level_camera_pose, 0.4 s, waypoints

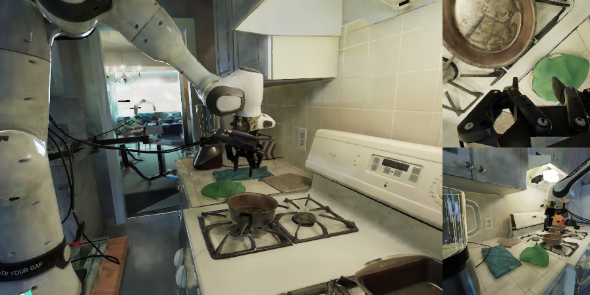R 65 261 793, -5 96 27, -86 -18 48, 50. Camera 402, -1 21 98, 100 5 0
R516565448495596527414482548050

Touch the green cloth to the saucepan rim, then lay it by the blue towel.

R525570462495596528415481549050
